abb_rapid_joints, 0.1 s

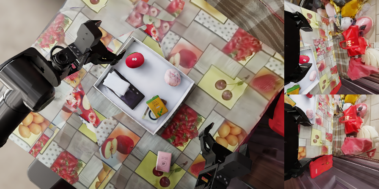R joints 15 -8 1 -124 -5 51 5, 471 -227 204, 83 11 -55, 14 -99 1, 107. L joints 14 10 -1 -122 5 54 -5, 468 225 190, 80 -12 -59, -16 -99 -2, 107. Camera 372 33 937, 2 1 -100, 65 -76 0
T_ROB_R: MoveAbsJ [15.4,-8.1,1.1,-123.8,-4.5,51.3,4.6], vmax, fine, tool0;
T_ROB_R: g_MoveTo 107.4;
T_ROB_L: MoveAbsJ [14.3,10.1,-1.1,-122.4,5.2,53.9,-5.1], vmax, fine, tool0;
T_ROB_L: g_MoveTo 107.4;

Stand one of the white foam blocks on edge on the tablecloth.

T_ROB_L: MoveAbsJ [15.4,9.6,-1.2,-122.3,4.9,52.0,-4.4], vmax, fine, tool0;
